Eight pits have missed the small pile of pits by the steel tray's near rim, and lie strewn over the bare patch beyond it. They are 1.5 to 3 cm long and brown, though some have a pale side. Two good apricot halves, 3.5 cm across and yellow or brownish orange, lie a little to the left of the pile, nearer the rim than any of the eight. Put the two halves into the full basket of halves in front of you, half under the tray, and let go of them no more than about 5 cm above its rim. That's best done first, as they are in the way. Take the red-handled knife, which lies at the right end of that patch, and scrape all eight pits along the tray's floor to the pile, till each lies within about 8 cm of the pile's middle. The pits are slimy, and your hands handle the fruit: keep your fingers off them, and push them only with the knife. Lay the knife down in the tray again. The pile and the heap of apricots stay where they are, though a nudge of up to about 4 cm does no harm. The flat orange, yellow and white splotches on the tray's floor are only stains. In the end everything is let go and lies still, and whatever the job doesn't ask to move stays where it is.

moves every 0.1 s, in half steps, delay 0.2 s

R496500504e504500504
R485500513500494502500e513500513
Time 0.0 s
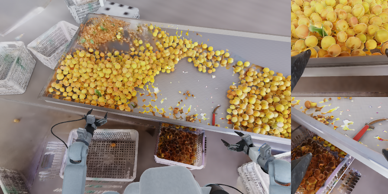C560 R619746322463559572588499547101e628714181 L423745366519530594598504479101e403755210

R465500526500488506500e527502531
R450500538500482508500e540502546
R436500547500478510500e549500562
R424500554500474510500e556496578
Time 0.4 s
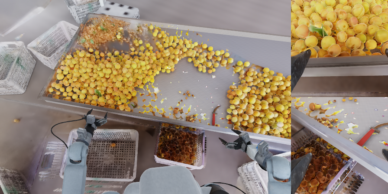C560 R612746327456558569585501553101e633713187 L423745366519530594598504479101e403755210

R414500556498470510500e560490591
R404500556498468510500e561482605
R398502553496466506500e555474618
R398508549492466502500e550464628
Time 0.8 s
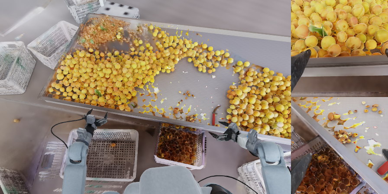C560 R597745337441555559573506568101e642712202 L423745366519530594598504479101e403755210

R400506545492466500500e542450636
R406510538492466496500e530438639
R413516534490468492500e516426639
R423518532489470486500e502416638
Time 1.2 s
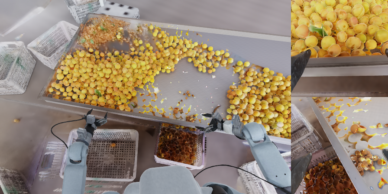C560 R572746347426556537551511585101e652701232 L423745366519530594598504479101e403755210

R437520529489474482500e488408631
R447518528491476480500e474400621
R469518531493482474500e459392608
R481514533495486472500e448392594
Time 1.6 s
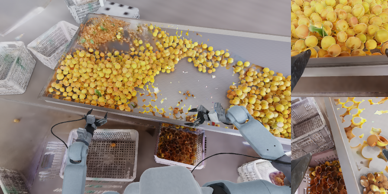C560 R557750353427566517534513593101e650683258 L423745366519530594598504479101e403755210

R496510536499488472500e440394581
R508506540501490472500e433400567
R516500541501494472500e430408553
R520494539503496474500e430416541
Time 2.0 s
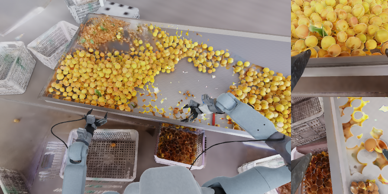C560 R554752359440580509527510596101e639662275 L423745366519530594598504479101e403755210

R524488537505498476500e433426529
R526486535505500478500e441438521
R521484531503500482500e451452514
R517486525503500488500e462466510
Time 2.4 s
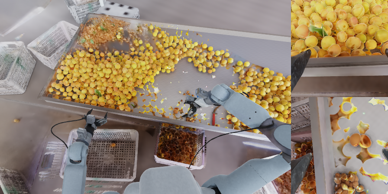C560 R558750366454589509526503597101e627647283 L423745366519530594598504479101e403755210

R511492516504500494500e478480505
R506498506e492492500
hold
hold
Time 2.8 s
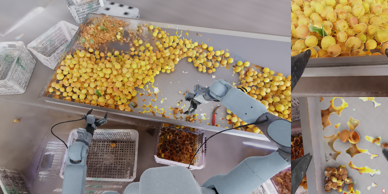C560 R560748369459591511526500597101e621641284 L423745366519530594598504479101e403755210

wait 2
R498502500500508500500
R496504500500516500500
R494508496498526500495
R492512496498532500495
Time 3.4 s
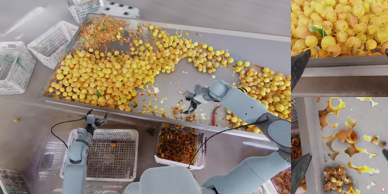C560 R560749370460591514531499595101e621641283 L423745366519530594598504479101e403755210

R490514494500534500493
R488514493500534500495e481474489
R488514491498534500494e468462493
R494516492498534498500
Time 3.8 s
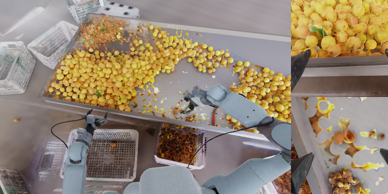C560 R558751370464590523555500583094e622640281 L423745366519530594598504479101e403755210

R494516492500534498494
R490514492500534498495e458466502
R486512493498534500494e442458507
R496516494500534498500
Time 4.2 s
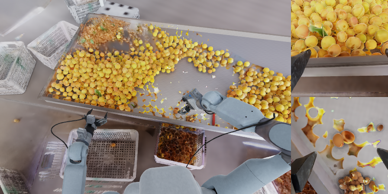C560 R556753370472590532576501565088e617635281 L423745366519530594598504479101e403755210

R496518494500534498494
R490516492498534498495e455478512
R486514495500534500493e453480516
R492514496500534498500
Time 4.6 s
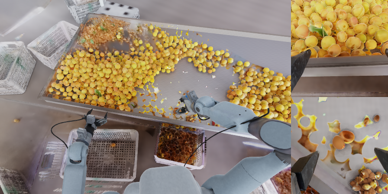C560 R555756369482591538590501543081e608629283 L423745366519530594598504479101e403755210

R490516492498534498494
R486514497500532500500e493512524
R490510496500518500500e521524517
R490510494498518502500
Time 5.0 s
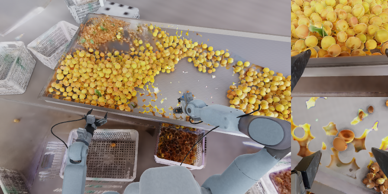C560 R554758369493591542598499517074e603629286 L423745366519530594598504479101e403755210

R488510499500524502500
R486510497500520502500e588600536
R482510495498518504493e578608534
R482508499500520504493
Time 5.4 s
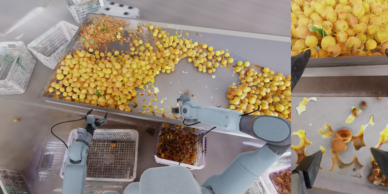C560 R554760369500591542600498502074e611640292 L423745366519530594598504479101e403755210

R484508501500522504495
R490504500500514502500e525568523
R490504500498514502500e515558521
R492506500500520502500
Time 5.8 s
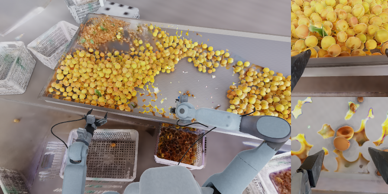C560 R552762368505591542599499489067e620656298 L423745366519530594598504479101e403755210

R490508502500522502500
R492506500500514500500e501546522
R492506500500516502493
R492506500500520502493
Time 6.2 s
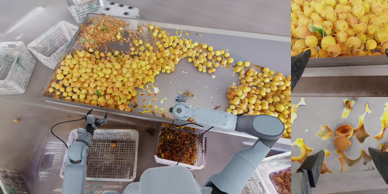C560 R551763368511591541597499476067e620665302 L423745366519530594598504479101e403755210

R492506502500520500495
R494506502500514502500e495532516
R494506502500512502500
R496506502500516500500
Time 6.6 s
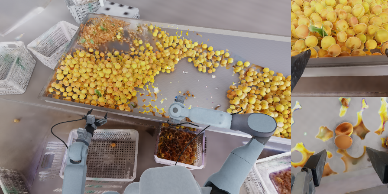C560 R550764368515591539593500464061e618669306 L423745366519530594598504479101e403755210

R496502502500510500500
Re502516504
Re506516500
hold
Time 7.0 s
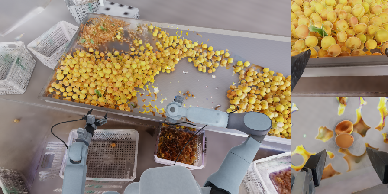C560 R549765367518591538591500458061e616672308 L423745366519530594598504479101e403755210

hold
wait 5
R502508504
R502516506
R502520506
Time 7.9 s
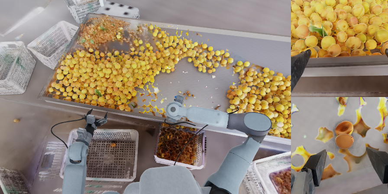C560 R549765368518591538591500458061e617674308 L423745366519530594598504479101e403755210

R504518506e504524504
R502516506500500500494e504528504
R502514504498500500494
R502512504
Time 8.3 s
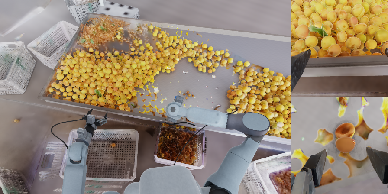C560 R550769370518591538591500458060e617676309 L423745366519530594598504479101e403755210

R500510506
R500510504
R500510504
R500510502e502520502
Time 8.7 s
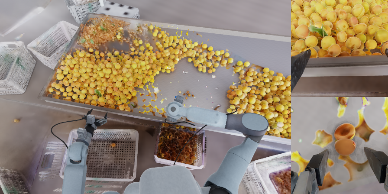C560 R551770371518591538591500457056e618679309 L423745366519530594598504479101e403755210

R500510502e504520502
R500510500
R500508504
R500508504
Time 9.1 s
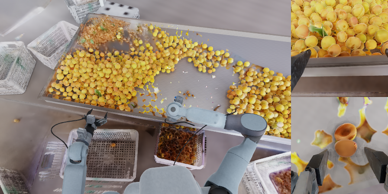C560 R551772371518591538591499458056e618681310 L423745366519530594598504479101e403755210

R500510504
R500510504
R500510502
R498508502
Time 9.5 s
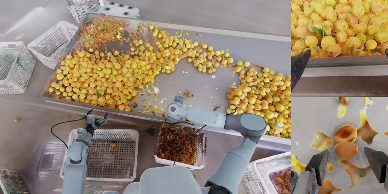C560 R551774372518591538590500457056e618682310 L423745366519530594598504479101e403755210

R498506500500500500494
R498504500500500500494e502510500
R498502500500500500488e502510500
R500500498500500500488
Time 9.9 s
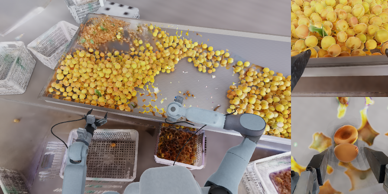C560 R551775372518591538591500458051e618683310 L423745366519530594598504479101e403755210

R500500500500500500488
R500500498500500500488
R500500498500500500488
R500500498500500500488
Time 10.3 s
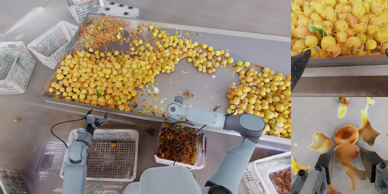C560 R551775372518591538590500457035e618684310 L423745366519530594598504479101e403755210

R500500500500500500488
R500500500500500500494
R500500500500500500494
R500500500500500500494
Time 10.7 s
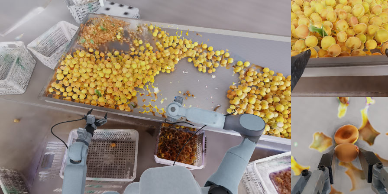C560 R551775372518591538590500457034e618684310 L423745366519530594598504479101e403755210

R500500500500500500504
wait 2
R500488498
R500476498
R496468498
R496468498
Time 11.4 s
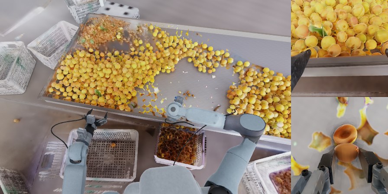C560 R551773372518591537590500457034e618683310 L423745366519530594598504479101e403755210

R498480500
R498480498
R500476492
R498470490
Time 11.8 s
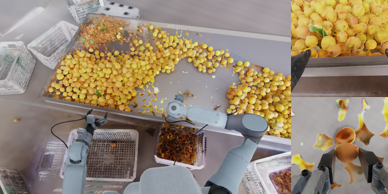C560 R551769371518591537590499457034e619681309 L423745366519530594598504479101e403755210

R498470490
R496470490
R496470492
R498470492
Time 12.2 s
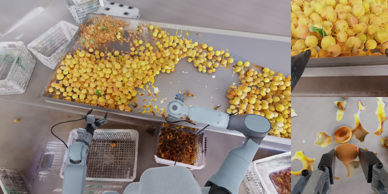C560 R551763369518591537590500457034e619679308 L423745366519530594598504479101e403755210

R498476494
R497478488500490500500
R497480480500480500500
R495480480500478500500
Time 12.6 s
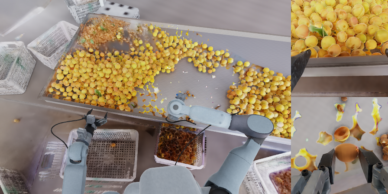C560 R551759368518591538591499458034e620677307 L423745366519530594598504479101e403755210

R493484478500472500500e527482471
R493486474500464502500e534482462
R499492482500478500500
R499496482500480500500
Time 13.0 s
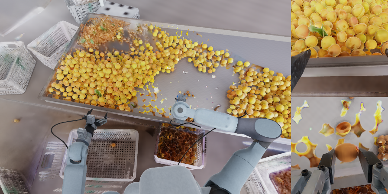C560 R550755363509591540598499480034e626675301 L423745366519530594598504479101e403755210

R495494476498470500500
R499496480498478500500
R497496480500478500500
R495496474500472500500e523490467
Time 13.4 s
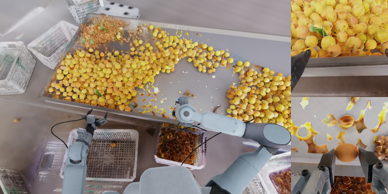C560 R550754359503591540600499495034e631674295 L423745366519530594598504479101e403755210

R497498476500476500500e521486469
R497498476500476500500
R497500472498472500500
R497500474498476500500
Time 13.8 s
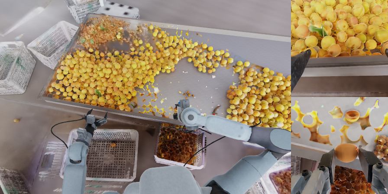C560 R549753355496591540599499514034e635674290 L423745366519530594598504479101e403755210

R497500474500476500500
R497500470500472500500e519494467
R497500472498476500500e515488469
R499500474498476500500
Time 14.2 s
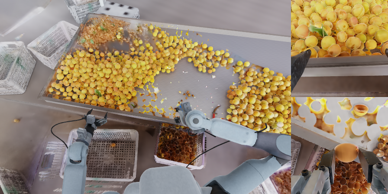C560 R549754349488592538594499533034e639674284 L423745366519530594598504479101e403755210

R497500472500474500500
R497500474500478500500
R503500474498476498500e470370453
R505502472498472498500e464376452
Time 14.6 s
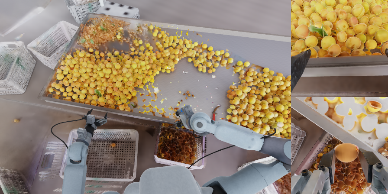C560 R547754345482592535588499547034e641669278 L423745366519530594598504479101e403755210

R513500477500478496500
R509504476498476498500
R501506472498470500500e479452473
R505504480498480498500
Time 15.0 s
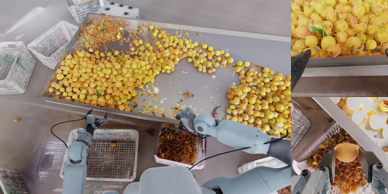C560 R547754339475592530576499565034e636650270 L423745366519530594598504479101e403755210

R503506478498478498500
R499508474500468500500e497488488
R499506482498480500500e486476491
R503510482498478498500
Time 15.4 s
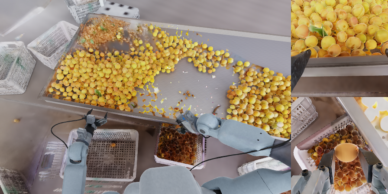C560 R547755334470592524561499580034e634645267 L423745366519530594598504479101e403755210

R501512478498468498500
R499516476496466500500e476472503
R499516480498464500500e460454508
R507522486500480498500
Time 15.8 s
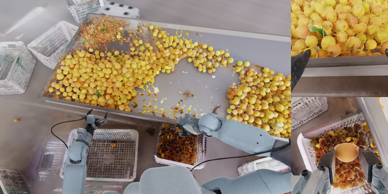C560 R546757330466593516542500591034e633643266 L423745366519530594598504479101e403755210

R505526488
R501528486e469472513
R499528482e461464516
R505530484
